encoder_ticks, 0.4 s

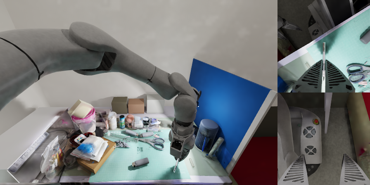R joints -144 -5 11 -138 6 -59 7, -101 -300 -187, 34 0 -94, 0 -100 0, 119. L joints -21 -6 120 -90 6 -27 -50, 102 -156 47, 6 -8 -100, 53 85 -3, 5. Base. Camera -239 24 574, 89 1 -45, 0 -100 -2
413,1991,2179,478,2116,1372,2129,119,1809,1985,3412,1028,2121,1740,1475,5,0,0,2048

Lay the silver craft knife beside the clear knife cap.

413,1991,2179,478,2116,1372,2129,119,1912,1876,3345,1175,2002,1982,1367,0,0,0,2048
